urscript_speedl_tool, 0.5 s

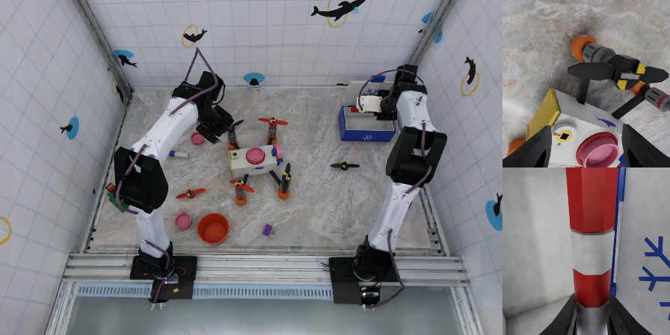R 441 840 711, -2 86 50, 4 -50 86, 20. L -106 776 568, 25 94 23, 66 -34 67, 50. Camera 950, -2 87 49, 100 2 0

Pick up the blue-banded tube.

speedl(in_tool([-0.002, 0.001, -0.001, 0.00, 0.00, 0.00]), a=5) # right
rq_move(255) # right
speedl(in_tool([0.097, -0.055, 0.030, 0.22, 0.27, -0.31]), a=5) # left
rq_move(115) # left
